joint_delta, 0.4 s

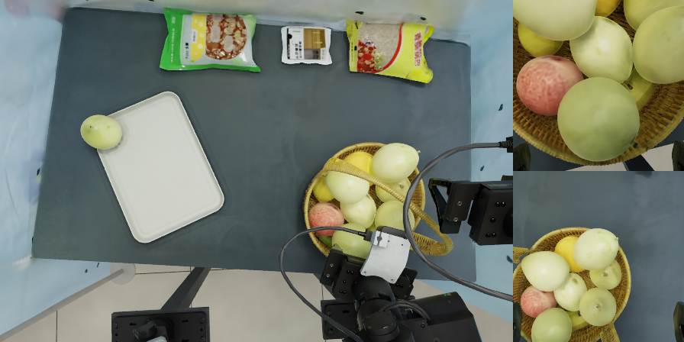R joints -13 77 97 -83 -6 -11, 276 -275 308, 46 0 -89, -1 -100 0, 98. L joints -76 110 95 -59 -19 -57, 159 -172 148, 39 -19 -90, -29 -95 7, 91. Camera 268 24 711, 10 -3 -99, -5 -100 2

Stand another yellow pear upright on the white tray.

L496511495497508508501
